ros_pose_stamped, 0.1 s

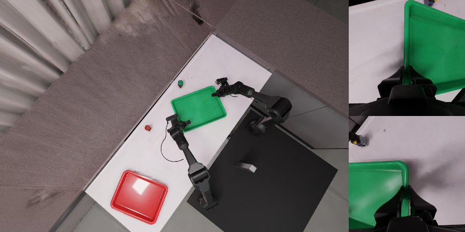R 343 -317 73, 35 8 -93, -53 -81 -26, 11. L 425 4 75, 16 -37 -91, -51 -82 25, 10. Camera 347 167 1273, 11 -15 -98, -80 -60 0
right_pose: {position: {x: 0.3431, y: -0.3172, z: 0.0734}, orientation: {x: -0.937, y: 0.298, z: -0.158, w: 0.091}}
right_gripper: {position: 0.0111}
left_pose: {position: {x: 0.4246, y: 0.0039, z: 0.0748}, orientation: {x: 0.947, y: -0.246, z: 0.125, w: 0.165}}
left_gripper: {position: 0.0104}

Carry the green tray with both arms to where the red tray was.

right_pose: {position: {x: 0.3532, y: -0.2831, z: 0.0727}, orientation: {x: -0.945, y: 0.269, z: -0.159, w: 0.093}}
right_gripper: {position: 0.0000}
left_pose: {position: {x: 0.4173, y: 0.0402, z: 0.0709}, orientation: {x: 0.952, y: -0.221, z: 0.133, w: 0.165}}
left_gripper: {position: 0.0000}
